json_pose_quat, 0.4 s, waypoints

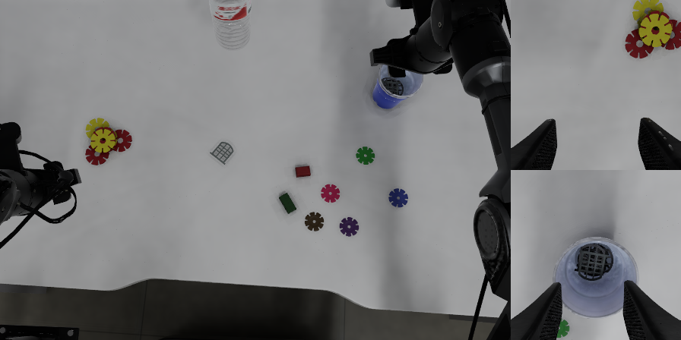R 473 -232 130, 19 3 -98, 16 -99 0, 40. L 240 295 143, 23 10 -97, 36 -93 -1, 57. Camera 104 -22 874, 24 2 -97, 7 -100 0
{"right": {"position": [0.473, -0.232, 0.130], "rotation": [0.008, -0.992, -0.079, -0.094], "gripper": 0.040}, "left": {"position": [0.240, 0.295, 0.143], "rotation": [0.030, -0.975, -0.181, -0.123], "gripper": 0.057}}

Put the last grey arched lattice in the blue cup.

{"right": {"position": [0.425, -0.077, 0.117], "rotation": [0.016, -0.953, -0.292, -0.081], "gripper": 0.047}, "left": {"rotation": [0.030, -0.975, -0.181, -0.124]}}
